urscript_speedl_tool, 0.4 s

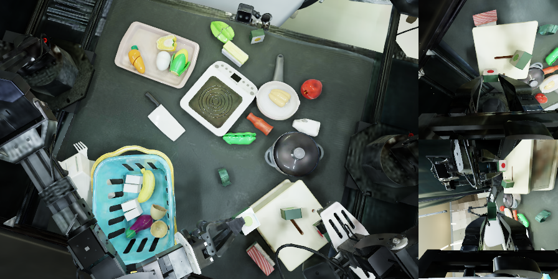R 46 509 -81, 89 29 35, -28 96 -7, 20. L 248 601 -118, -11 99 -6, -55 -1 84, 36. Camera 750, -1 99 14, 100 1 0

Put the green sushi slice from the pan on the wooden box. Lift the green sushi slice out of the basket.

speedl(in_tool([0.000, 0.000, 0.000, 0.00, 0.00, 0.00]), a=5) # right
rq_move(218) # right
speedl(in_tool([0.002, 0.000, -0.002, 0.00, 0.00, 0.00]), a=5) # left
rq_move(145) # left
